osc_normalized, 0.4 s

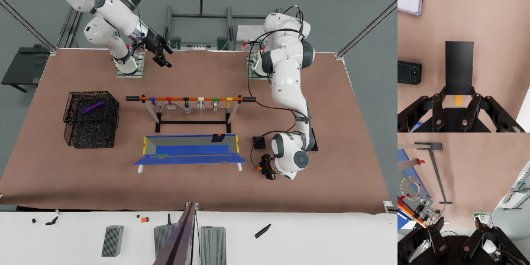R 255 -118 380, 1 59 -81, -100 -1 -1, 85. L 766 423 49, 2 -7 -100, 99 15 1, 66. Camera 868 27 1050, -31 0 -95, -1 100 0

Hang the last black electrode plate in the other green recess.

[0.000, 0.000, 0.000, 0.000, 0.000, 0.000, -0.93, -0.001, 0.000, 0.005, 0.000, 0.000, 0.000, 0.39]
